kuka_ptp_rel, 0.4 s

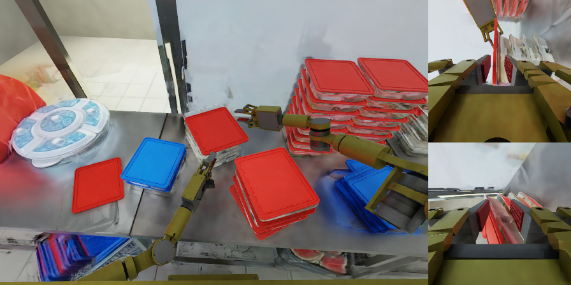R joints -46 82 -149 34 -45 25 -11, 766 -121 188, 58 70 -41, -26 -31 -91, 36. L joints -82 -97 145 -73 122 38 -26, 523 1 187, 92 -39 0, 0 0 -100, 25. Torso joints 359. Base. Head 0 49. Camera 64 0 810, 65 -1 -76, -1 -100 0

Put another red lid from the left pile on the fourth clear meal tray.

R: PTP_REL {A1 -0.23, A2 0.47, A3 2.65, A4 -0.12, A5 -4.39, A6 0.55, A7 1.70}
R: GRIP(36.0)
L: PTP_REL {A1 -5.89, A2 1.91, A3 2.71, A4 2.86, A5 0.71, A6 -5.62, A7 -7.52}
L: GRIP(0.0)
